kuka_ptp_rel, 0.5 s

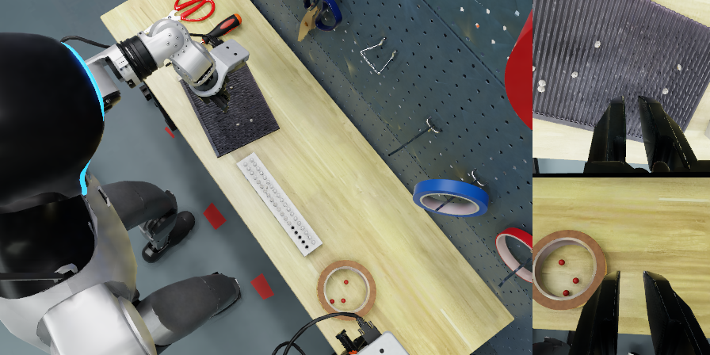R joints -6 -36 -20 9 16 36 33, 264 -324 102, 70 7 -71, 10 -99 -1, 17. L joints -40 28 2 22 -70 74 43, 281 187 53, 22 -4 -97, 22 -97 9, 11. Camera 144 -193 873, 15 23 -96, 85 -53 0

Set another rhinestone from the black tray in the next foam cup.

R: GRIP(16.6)
L: PTP_REL {A1 -2.33, A2 1.06, A3 -2.41, A4 14.31, A5 7.68, A6 -12.15, A7 -9.67}
L: GRIP(10.1)
